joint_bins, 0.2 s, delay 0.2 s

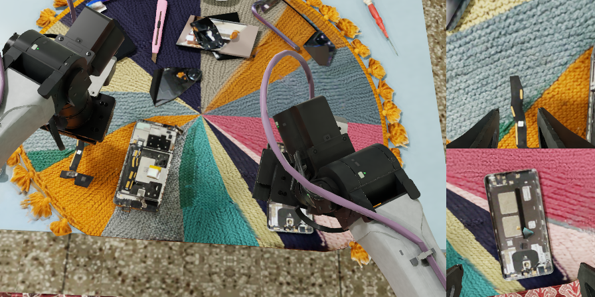R joints 23 78 78 -74 13 36, 269 -237 99, 34 -10 -93, -26 -97 1, 89. L joints -32 122 121 -78 -3 -14, 386 76 49, 18 -6 -98, -32 -95 0, 29. Camera -1 -1 861, 39 -15 -91, -6 -99 14

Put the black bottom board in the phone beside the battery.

128 128 128 129 128 127 255 127 120 103 150 126 122 81
